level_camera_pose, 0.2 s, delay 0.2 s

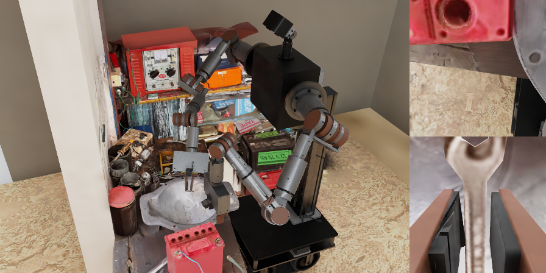R -65 1131 1283, -7 74 -67, -99 -1 10, 12. L 42 1099 1103, 1 100 -1, -34 1 94, 72. Camera 1358, 0 56 83, 100 0 0
R484783571493574433401499510012 L511775526501600499466501594072

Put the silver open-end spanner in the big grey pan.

R484788570493572431400499510000 L511775526501600499465501594072
